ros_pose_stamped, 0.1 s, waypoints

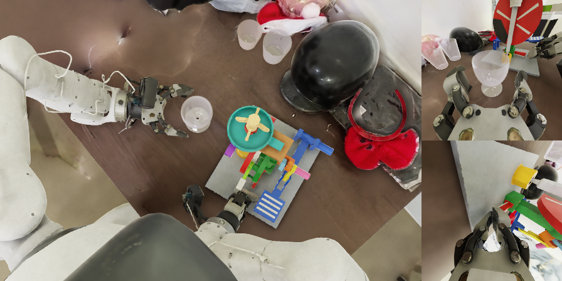R 330 -6 27, 74 10 -66, 61 31 73, 0. L 368 226 78, 61 -79 0, -79 -61 -1, 99. Camera 203 -3 1264, 13 12 -98, 69 -72 0
right_pose: {position: {x: 0.3297, y: -0.0063, z: 0.0271}, orientation: {x: 0.517, y: 0.750, z: 0.277, w: 0.304}}
right_gripper: {position: 0.0000}
left_pose: {position: {x: 0.3685, y: 0.2255, z: 0.0778}, orientation: {x: 0.632, y: -0.315, z: 0.637, w: 0.309}}
left_gripper: {position: 0.0992}

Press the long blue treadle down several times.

right_pose: {position: {x: 0.3341, y: -0.0057, z: 0.0281}, orientation: {x: 0.515, y: 0.751, z: 0.279, w: 0.305}}
left_pose: {position: {x: 0.3573, y: 0.2411, z: 0.0769}, orientation: {x: 0.635, y: -0.313, z: 0.636, w: 0.307}}
left_gripper: {position: 0.1001}
